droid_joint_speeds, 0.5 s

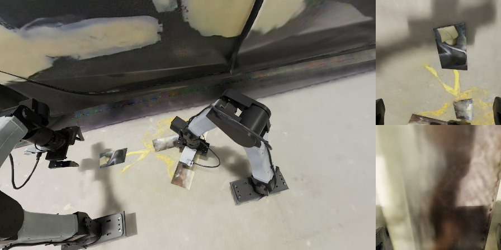R joints 40 122 55 -22 0 -107, 239 -108 16, 1 0 -100, 54 84 1, 98. L joints 8 94 68 -68 7 -72, 271 326 206, -4 -13 -99, 98 -17 -1, 98. Camera -24 -20 822, 44 -11 -89, -25 -97 0

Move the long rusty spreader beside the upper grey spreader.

[0.00, 0.00, 0.00, 0.00, 0.00, 0.00, 0.01, 0.00, 0.00, 0.00, 0.00, 0.00, 0.00, 0.00]
